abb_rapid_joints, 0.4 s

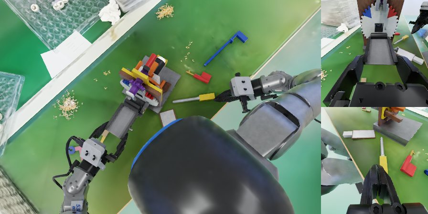R joints 7 -64 62 36 51 -69 34, 89 -222 40, 46 72 -53, 84 -55 -2, 0. L joints -32 65 -68 7 -48 -32 -30, 221 57 91, 24 -93 -27, -97 -25 1, 58. Camera 91 14 765, 14 -13 -98, -69 -72 0
T_ROB_R: MoveAbsJ [7.0,-64.5,62.4,35.9,50.6,-68.6,34.1], vmax, fine, tool0;
T_ROB_R: g_MoveTo 0.0;
T_ROB_L: MoveAbsJ [-32.1,65.0,-67.8,7.2,-48.4,-31.9,-30.4], vmax, fine, tool0;
T_ROB_L: g_MoveTo 57.8;

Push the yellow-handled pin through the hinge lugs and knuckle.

T_ROB_R: MoveAbsJ [6.9,-64.0,61.2,36.2,50.1,-68.9,33.8], vmax, fine, tool0;
T_ROB_L: g_MoveTo 17.3;
